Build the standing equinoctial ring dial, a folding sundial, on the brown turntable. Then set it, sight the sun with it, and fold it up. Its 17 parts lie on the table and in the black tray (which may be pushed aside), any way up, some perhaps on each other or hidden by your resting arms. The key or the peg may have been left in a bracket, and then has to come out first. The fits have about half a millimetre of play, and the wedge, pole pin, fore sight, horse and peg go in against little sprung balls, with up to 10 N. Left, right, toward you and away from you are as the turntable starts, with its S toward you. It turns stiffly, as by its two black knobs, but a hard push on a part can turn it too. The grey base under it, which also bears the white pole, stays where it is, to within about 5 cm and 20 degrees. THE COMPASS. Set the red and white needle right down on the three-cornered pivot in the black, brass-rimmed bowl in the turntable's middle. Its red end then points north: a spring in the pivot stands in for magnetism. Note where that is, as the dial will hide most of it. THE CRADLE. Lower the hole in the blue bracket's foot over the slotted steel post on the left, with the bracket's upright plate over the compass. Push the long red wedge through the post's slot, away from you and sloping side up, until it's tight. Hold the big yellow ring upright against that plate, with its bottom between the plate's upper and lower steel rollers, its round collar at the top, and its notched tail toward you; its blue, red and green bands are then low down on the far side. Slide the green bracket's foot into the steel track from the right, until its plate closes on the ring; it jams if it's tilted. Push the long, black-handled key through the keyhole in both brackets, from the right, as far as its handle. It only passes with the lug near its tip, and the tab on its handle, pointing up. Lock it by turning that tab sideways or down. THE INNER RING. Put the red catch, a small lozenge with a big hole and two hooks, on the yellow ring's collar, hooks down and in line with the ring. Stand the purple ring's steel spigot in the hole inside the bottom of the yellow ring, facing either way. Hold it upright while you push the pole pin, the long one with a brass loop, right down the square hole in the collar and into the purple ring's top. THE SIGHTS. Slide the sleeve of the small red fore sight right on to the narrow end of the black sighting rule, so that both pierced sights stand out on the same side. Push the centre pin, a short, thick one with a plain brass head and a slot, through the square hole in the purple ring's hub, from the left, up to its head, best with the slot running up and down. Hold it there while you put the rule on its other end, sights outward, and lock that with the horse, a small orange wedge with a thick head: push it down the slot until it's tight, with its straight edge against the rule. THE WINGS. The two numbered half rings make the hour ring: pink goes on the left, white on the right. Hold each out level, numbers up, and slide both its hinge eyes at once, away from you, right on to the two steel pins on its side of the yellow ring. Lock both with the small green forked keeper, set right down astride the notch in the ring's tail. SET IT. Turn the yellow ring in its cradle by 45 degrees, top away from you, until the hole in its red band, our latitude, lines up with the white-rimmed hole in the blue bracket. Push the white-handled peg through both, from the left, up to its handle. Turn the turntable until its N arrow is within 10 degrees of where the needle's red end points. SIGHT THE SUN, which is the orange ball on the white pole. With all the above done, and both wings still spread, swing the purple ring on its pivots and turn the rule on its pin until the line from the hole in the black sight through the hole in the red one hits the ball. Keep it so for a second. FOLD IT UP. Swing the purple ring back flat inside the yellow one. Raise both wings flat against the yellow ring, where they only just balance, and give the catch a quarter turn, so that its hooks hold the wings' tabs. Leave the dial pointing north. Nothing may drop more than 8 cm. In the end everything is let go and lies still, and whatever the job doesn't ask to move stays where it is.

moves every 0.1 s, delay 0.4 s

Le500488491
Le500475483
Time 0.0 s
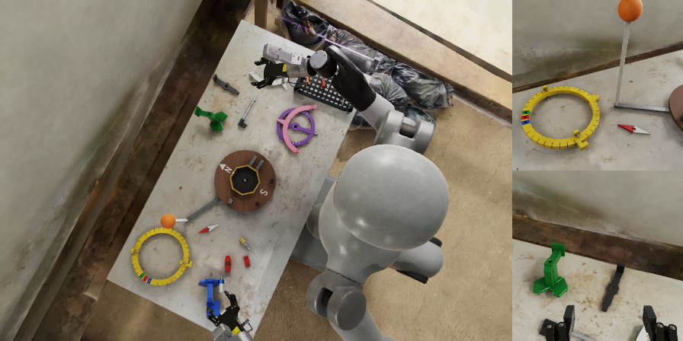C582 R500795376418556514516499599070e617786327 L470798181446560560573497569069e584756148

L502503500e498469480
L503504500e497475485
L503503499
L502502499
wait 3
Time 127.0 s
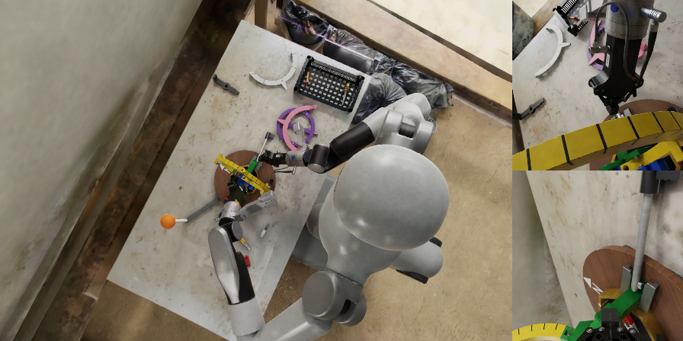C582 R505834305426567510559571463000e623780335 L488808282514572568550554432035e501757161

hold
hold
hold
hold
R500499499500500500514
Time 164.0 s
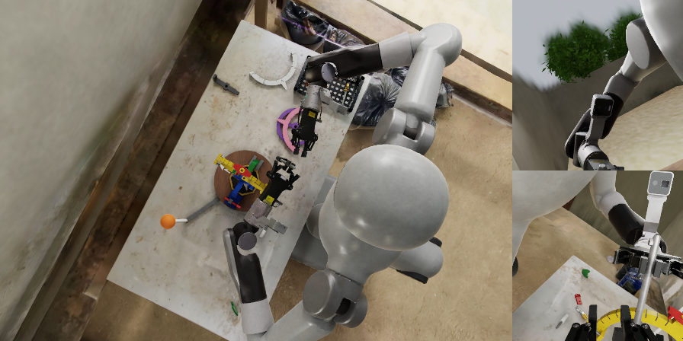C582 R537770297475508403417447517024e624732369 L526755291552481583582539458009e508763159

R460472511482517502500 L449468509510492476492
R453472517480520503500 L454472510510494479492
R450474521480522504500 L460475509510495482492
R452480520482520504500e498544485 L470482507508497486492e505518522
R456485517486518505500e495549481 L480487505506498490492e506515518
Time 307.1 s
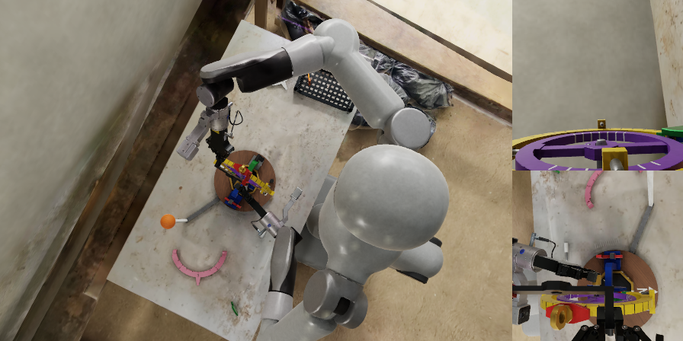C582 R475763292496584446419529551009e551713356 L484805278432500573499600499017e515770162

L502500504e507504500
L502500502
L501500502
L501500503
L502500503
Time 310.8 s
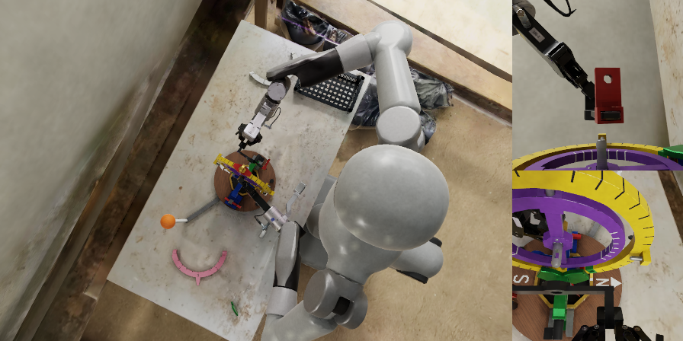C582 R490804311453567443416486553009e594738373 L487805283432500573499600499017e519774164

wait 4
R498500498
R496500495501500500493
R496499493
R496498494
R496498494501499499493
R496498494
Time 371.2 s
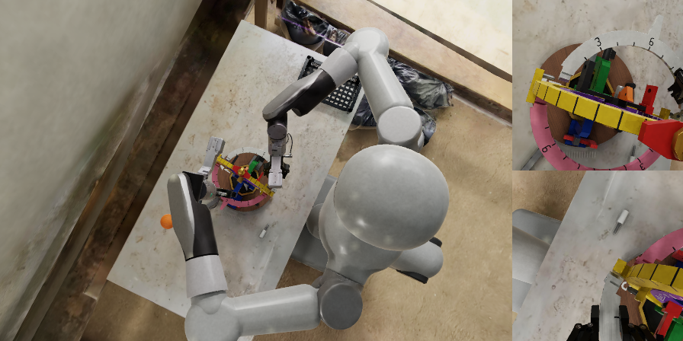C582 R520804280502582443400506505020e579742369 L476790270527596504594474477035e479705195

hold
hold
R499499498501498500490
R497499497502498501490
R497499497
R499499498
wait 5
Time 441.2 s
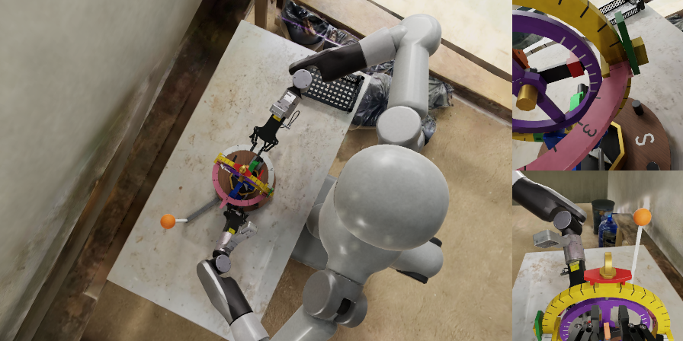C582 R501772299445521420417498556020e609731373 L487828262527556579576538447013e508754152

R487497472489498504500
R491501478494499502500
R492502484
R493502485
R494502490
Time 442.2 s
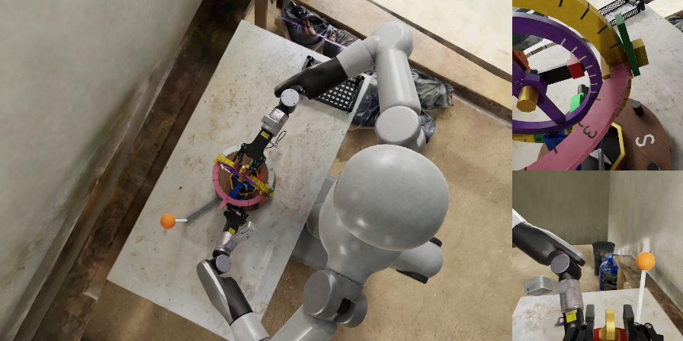C582 R491766284444498417417499556030e595740372 L487828262527555579576538447013e508754152

R500500499500500500493
R500500499500500500493
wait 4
R493501504497500495493
R487501508494500490493
R481503512492500487493
R479504514490499486493
R478507515490500485493
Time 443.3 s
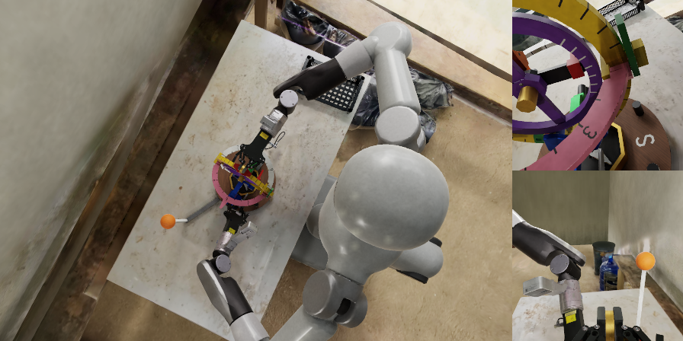C582 R490766284444498417417501556008e593740372 L487828262527555579576538447013e508754152

R478509514490500484493
R479511514490500484493
R479512514490500484493
R480514513490500484493
R481516513490500485493e487514491
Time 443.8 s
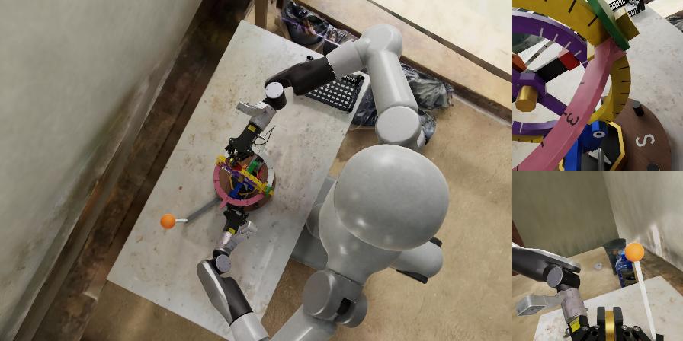C582 R480768290444498417421532553008e588742371 L487828262527555579576538447013e508754152

R484515511491500487493e489514492
R487515509492501488493
R491511506495501492493
R495507504497500495493
R498504502
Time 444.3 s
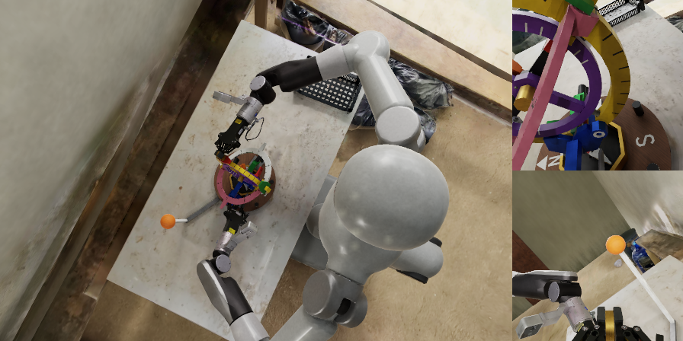C582 R470774297444498417434562543008e580746368 L487828262527555579576538447013e508754152

R499502501
hold
hold
hold
hold
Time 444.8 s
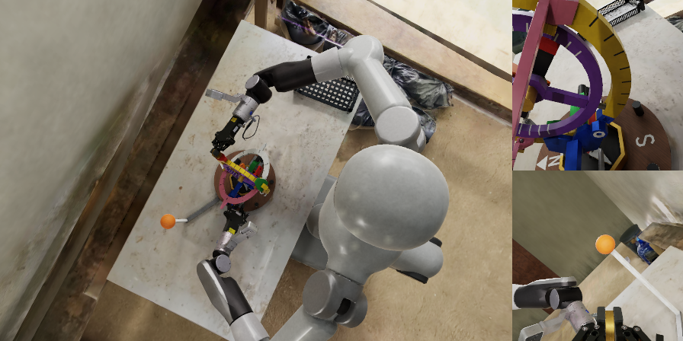C582 R467778299443498418442571539008e577748366 L487828262527555579576538447013e508754152

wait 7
L500500501
L501500503
L502500504
L503500505
L503500504
L503501504
L503501504499499501490
L504501504
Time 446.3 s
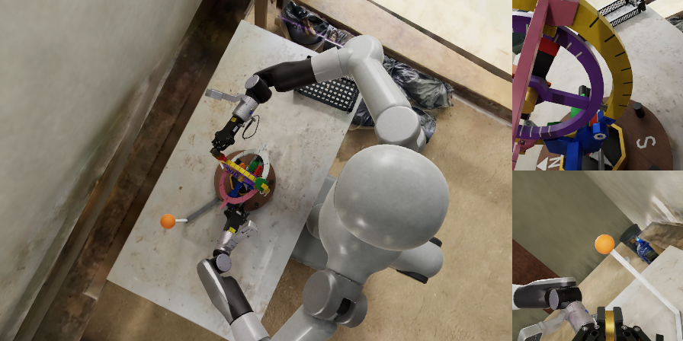C582 R467778299443499418442571539008e577748366 L488828263527555579576538448013e508755152

L504501502
L502502501
L502502500
L502501500
L502501500
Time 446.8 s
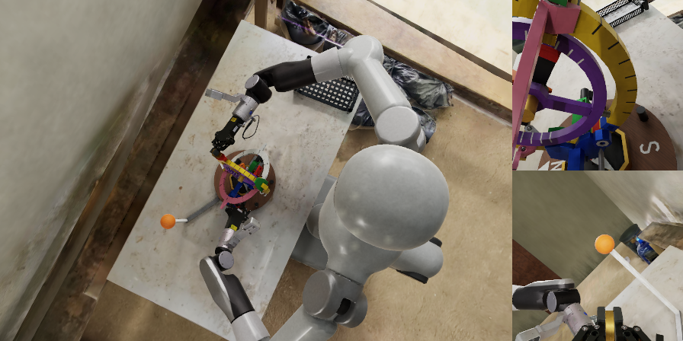C582 R467778299443499418442571539008e577748366 L489828265525556579577539448013e508755153

L501502500
L501502500
L501502500
L501502500
L501502499
L501502499
hold
hold
hold
L501502500
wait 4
L501500501
L502500503500501499490
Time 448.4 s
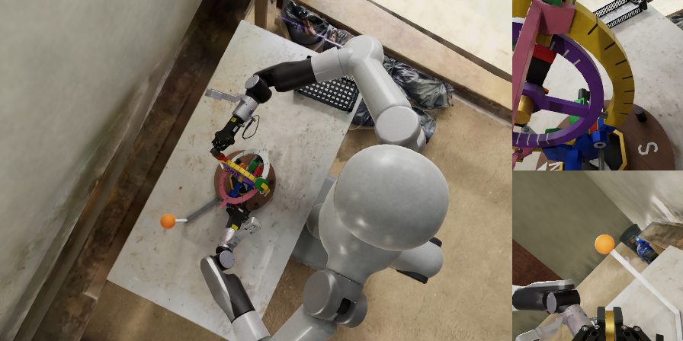C582 R467778299443499418442571539008e577748366 L489828265526556579576538448013e508755153

L503499504
L502499504
L502499504
L502499504
L504499505
L505499506
L505498505
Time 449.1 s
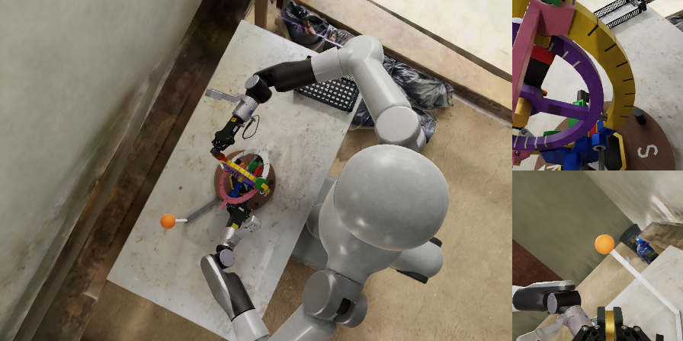C582 R467778299443499418442571539008e577748366 L490828266526556579576538448013e508756154

L502499502
L502500501
hold
hold
hold
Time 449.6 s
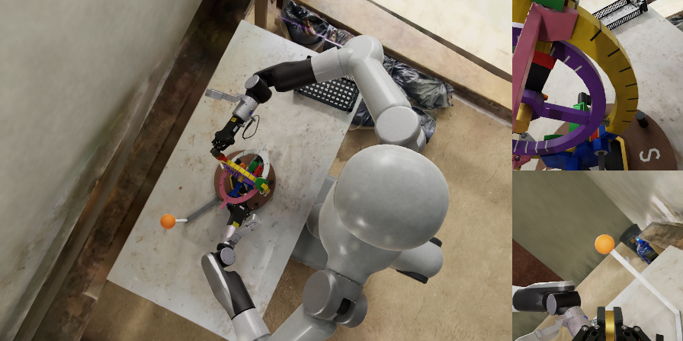C582 R467778299443499418442571539008e577748366 L491828268526556579576538448013e508756154

L502499502
L503499503
L503500504
L503500503
L503499503
L503500503
L503500504
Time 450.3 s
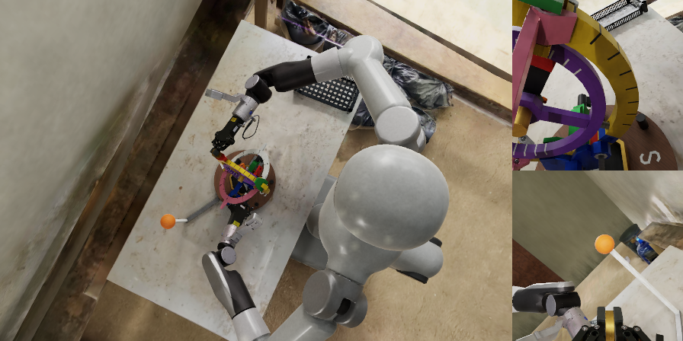C582 R467778299443499418442571539008e577748366 L491828269526556579576538448013e508757154

L503500503
L502499502
hold
hold
hold
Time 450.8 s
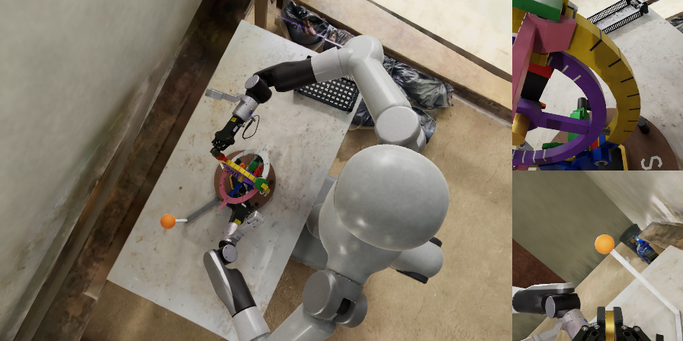C582 R467778299443499418442571539008e577748366 L492828270526556579576538448013e508757155

L502500502
L503500503
L503500504
L503500503
L503499503
L503500503
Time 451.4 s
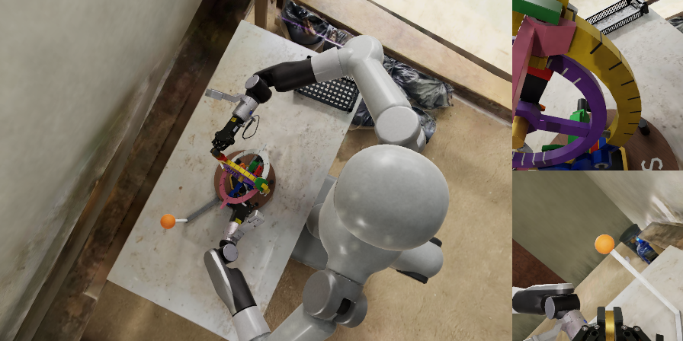C582 R467778299443499418442571539008e577748366 L493828271526556579576538448013e508758155

L503500504
L503500503
L502500502
hold
hold
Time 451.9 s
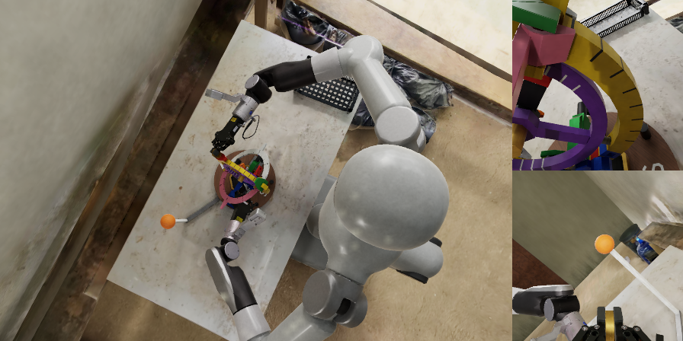C582 R467778299443499418442571539008e577748366 L494828272526556579576538448013e508758156

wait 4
R500500500500500500517 L501500501501500500517
R500500500500500500517 L501500501501500500517
R500500500500500501513 L501500500500500499514
hold
hold
R500498499
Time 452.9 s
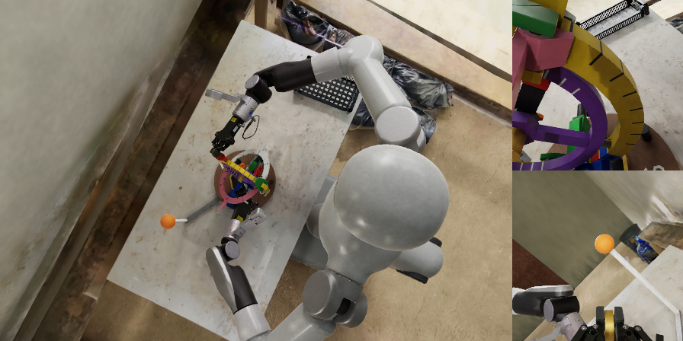C582 R467778299443499418442572539016e577748366 L494828273526556579576538448021e508758156

R500498499
R504498506 L496495493
R508499512 L495490487
R512499519 L493486481500499500500
R515499522 L493485478500498500500
R514488526499505500500 L498492472500490496496
R512478529498509501500 L504498468501482491500
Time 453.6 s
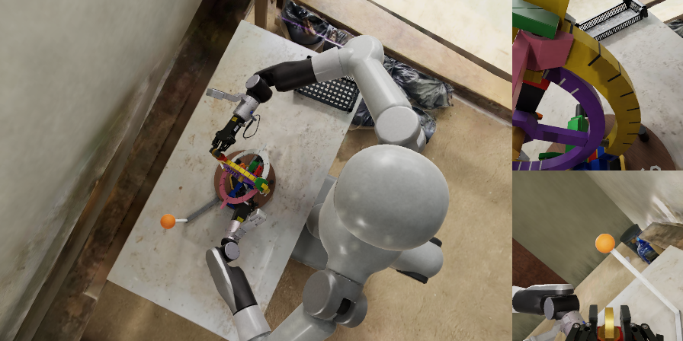C582 R468778301444498417441571539023e579748366 L494827271527555579577537448029e508757154

R512471527499503501500 L514513467500478487500
R512470523501496499500 L518521472500476486500
R507473518502495501500 L524527475500476485500
R503480516502498502500e506496502 L524530477500476485500
R502488510e505500501 L524529479500479487500e519506493
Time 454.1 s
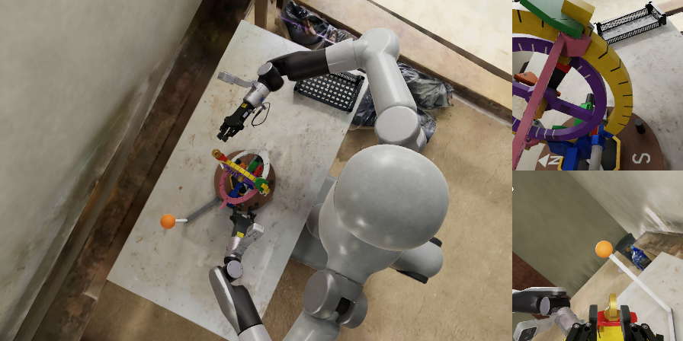C582 R475773313439497421444572541023e588744370 L493823259516552584588530465026e513748144

R502492507 L523527481501482488500e519510495
R502496503 L517521484501487491500
R501497501 L512517486500491495500
R500497500 L507510491500494497500
R500497500 L506506494500497497500
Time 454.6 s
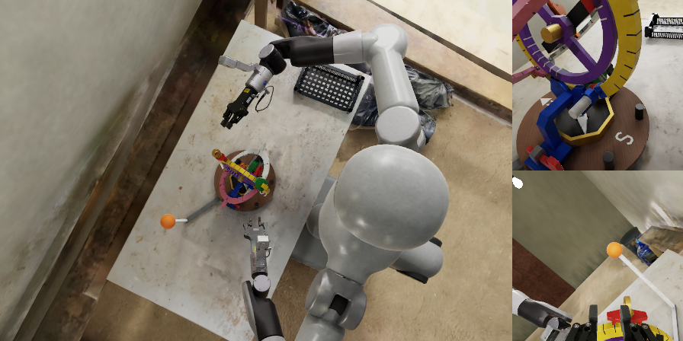C582 R478764320443499418442571539023e591740372 L502836247491550586600508506026e521745139

R500497500 L502502497
R500497500 L501501498
R500497500
R500498500
hold
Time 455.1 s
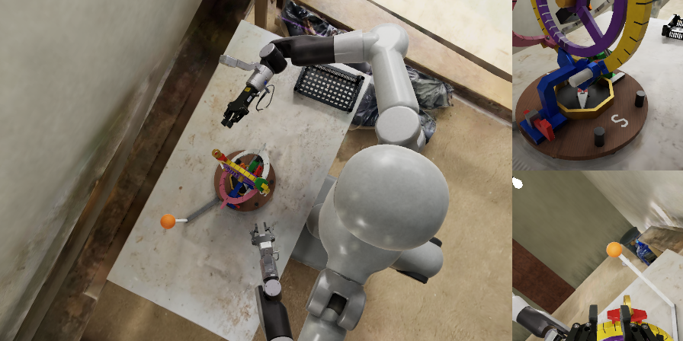C582 R478764320443499418442571539023e592740372 L506842242484550585598500518026e525747138

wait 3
L496499509499499501510
L493497517499499502510
L493494534501500501507
L491497543
L493500539503501500500
L495504529503502500500
